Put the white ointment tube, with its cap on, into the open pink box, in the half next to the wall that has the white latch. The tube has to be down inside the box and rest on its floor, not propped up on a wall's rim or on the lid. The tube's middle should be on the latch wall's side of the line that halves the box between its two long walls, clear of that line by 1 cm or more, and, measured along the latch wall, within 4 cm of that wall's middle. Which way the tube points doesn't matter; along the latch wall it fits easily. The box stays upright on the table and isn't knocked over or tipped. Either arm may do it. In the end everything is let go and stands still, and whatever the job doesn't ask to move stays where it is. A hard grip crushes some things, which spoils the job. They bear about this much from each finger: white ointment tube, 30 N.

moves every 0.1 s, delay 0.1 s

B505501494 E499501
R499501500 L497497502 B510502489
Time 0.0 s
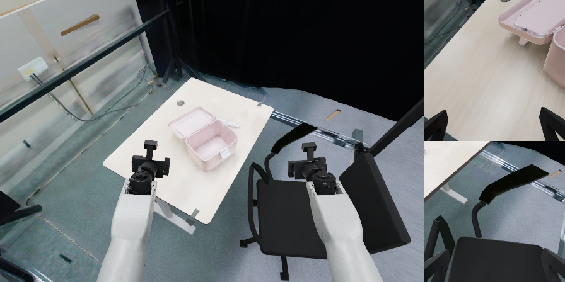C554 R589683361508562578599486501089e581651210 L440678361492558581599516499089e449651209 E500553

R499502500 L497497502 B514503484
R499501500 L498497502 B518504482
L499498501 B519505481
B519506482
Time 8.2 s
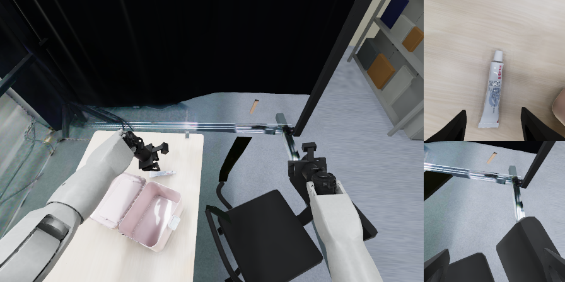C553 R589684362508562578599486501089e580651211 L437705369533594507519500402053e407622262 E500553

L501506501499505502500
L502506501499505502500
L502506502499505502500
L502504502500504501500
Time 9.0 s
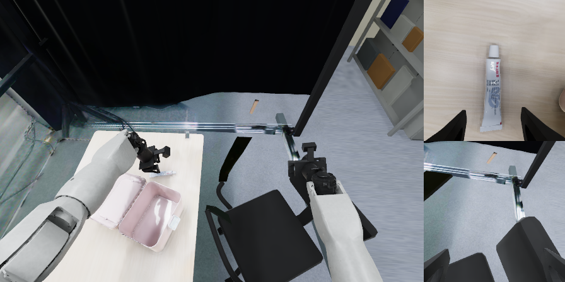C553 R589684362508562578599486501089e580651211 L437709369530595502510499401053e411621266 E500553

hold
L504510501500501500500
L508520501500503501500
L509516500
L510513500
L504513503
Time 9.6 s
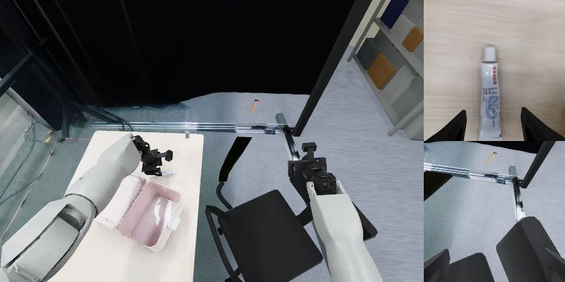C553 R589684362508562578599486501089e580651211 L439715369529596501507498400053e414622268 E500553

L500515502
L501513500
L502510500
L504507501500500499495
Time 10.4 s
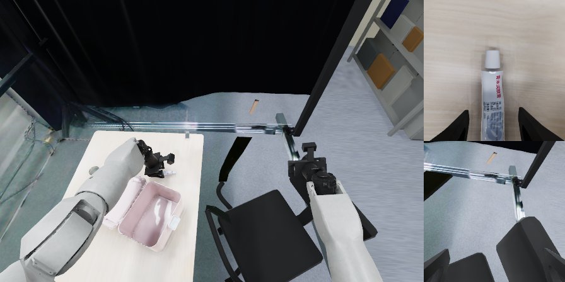C553 R589684362508562578599486501089e580651211 L439723369530595501508499400048e421623271 E500553

L501504501500500500495
L501502501500500500492
L501501501500500500492
L501500501500500500492
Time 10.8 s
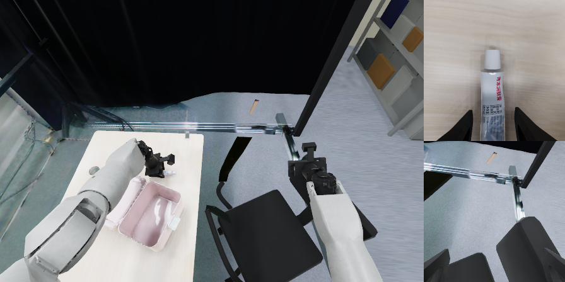C553 R589684362508562578599486501089e580651211 L439724369530595500508498400038e422623272 E500553

L501500501501500500492
L501500500501500500492
L500500499500500500492
L500500500500500500492
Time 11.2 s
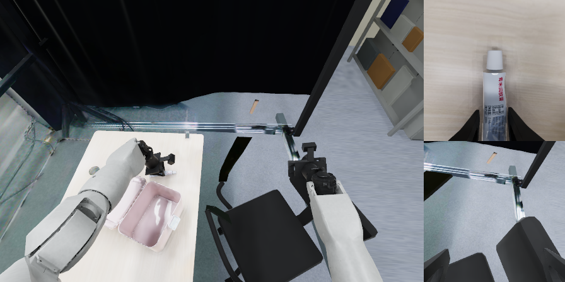C553 R589684362508562578599486501089e580651211 L439724370530595501508499400027e422623272 E500553

L499500500500500500495
L500500499500500500492
L500500499500500500495
L500500500500500500495
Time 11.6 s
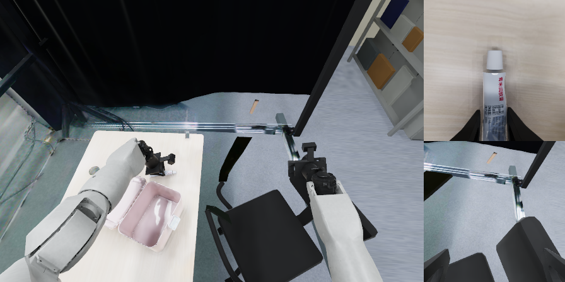C553 R589684362508562578599486501089e580651211 L439724370530595501507499400026e422623272 E500553

L500499501500500500506
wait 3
L500489500
L500478500
L499461501499495500500
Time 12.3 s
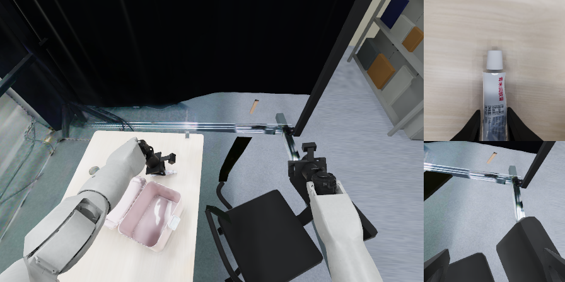C553 R589684362508562578599486501089e580651211 L441722370530596501507499400026e420623271 E500553

L495450500498488500500
L495449493497484499500
L497454487496483499500
L499463478495483499500
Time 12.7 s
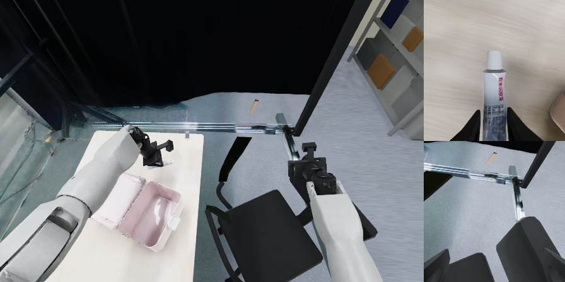C553 R589684362508562578599486501089e580651211 L440702371530595504525496403026e410622265 E500553

L502468473496484499500
L504474467496484498500
L502480464496483498500
L502487462496483498500
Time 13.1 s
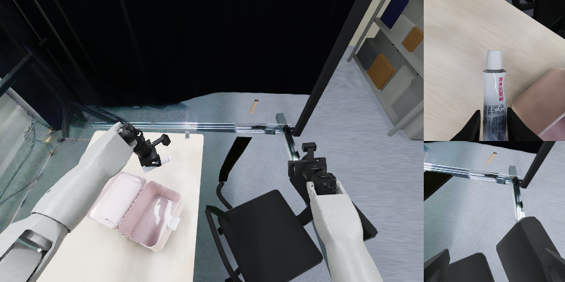C553 R589684362508562578599486501089e580651211 L442688361531595506548490413026e400622254 E500553

L504491460496484498500
L504498471496491498500
L505501471497491498500
L504498468497485498500
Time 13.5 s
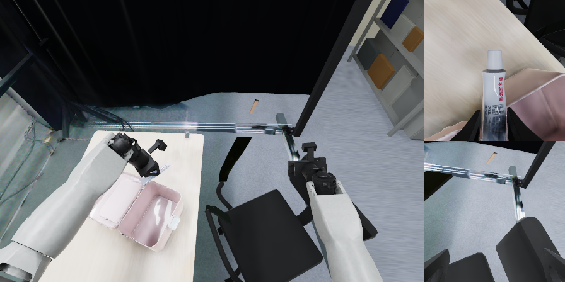C553 R589684362508562578599486501089e580651211 L442684349531595507563485424026e398626241 E500553

L509497472498486497500e589564455
L517505453495482494500e609567446
L513510440494477494500e624564438
L506509444494477495500e614553443
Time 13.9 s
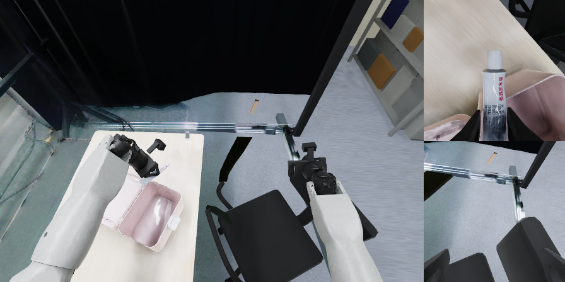C553 R589684362508562578599486501089e580651211 L444681347531594510567486428026e412637234 E500553

L503510437494474495500e620546439
L503513431493472494500e627540437
L503516427493472494500e626532439
L503518427493473494500e618525440
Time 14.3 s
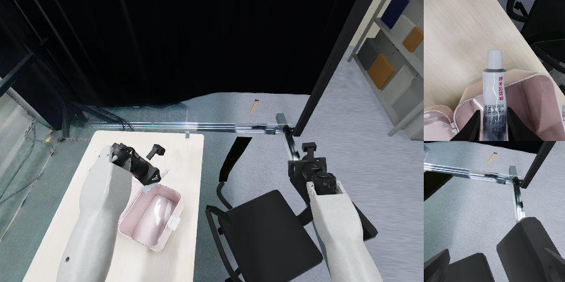C553 R589684362508562578599486501089e580651211 L446681340532594514575483436026e430646226 E500553

L502519430493474494500e607518444
L502519434493477495500e595512449
L503519441494480495500e581507456
L504516450495484496500e567503464
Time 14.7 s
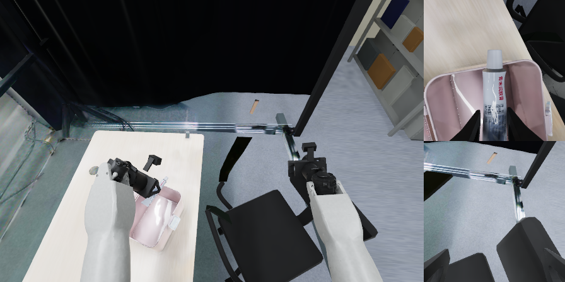C553 R589684362508562578599486501089e580651211 L446683329533593516584479449026e450651216 E500553

L505513461496488496500e552500473
L507509473497493497500e536499482
L508505486499497498500
L506502492500498498500
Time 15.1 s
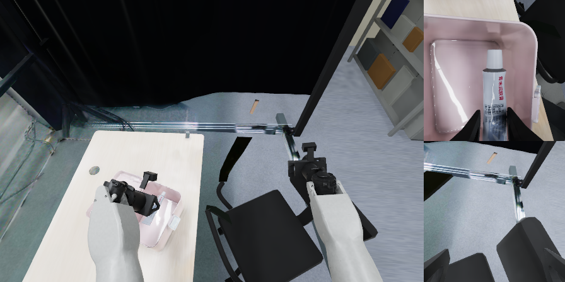C553 R589684362508562578599486501089e580651211 L447688316534593516589474463026e467652207 E500553

L502499495
L500500497
L502501498
hold
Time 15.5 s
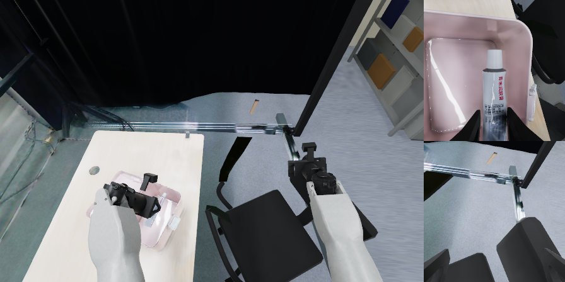C553 R589684362508562578599486501089e580651211 L448688315534592517589474463026e469652206 E500553

hold
L500513498
L500525497
L502535496
L504538497
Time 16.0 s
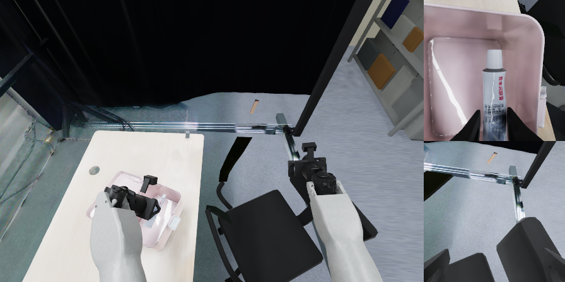C553 R589684362508562578599486501089e580651211 L447694315533592518590475463026e471651206 E500553

L504537498
L503534500e500500501
L503529500e496500500
L501524499
